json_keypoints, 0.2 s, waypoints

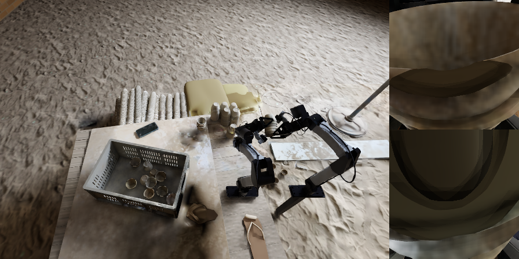R 198 72 354, -30 92 -26, 32 -16 -94, 69. L 268 94 380, 28 -95 12, 36 -1 -93, 68. Camera -426 542 1255, 59 -2 -81, -2 -100 2
{"right": {"points": [234.0, -38.3, 384.5, 184.2, 79.1, 395.4, 212.4, 65.2, 312.4]}, "left": {"points": [233.8, 208.6, 365.4, 283.5, 93.9, 338.7, 251.9, 94.8, 420.6]}}

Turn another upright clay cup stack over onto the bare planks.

{"right": {"points": [246.7, -38.0, 388.5, 191.7, 77.0, 385.8, 252.4, 72.4, 324.9]}, "left": {"points": [237.4, 211.0, 387.1, 303.0, 102.5, 374.5, 243.8, 93.3, 435.4]}}
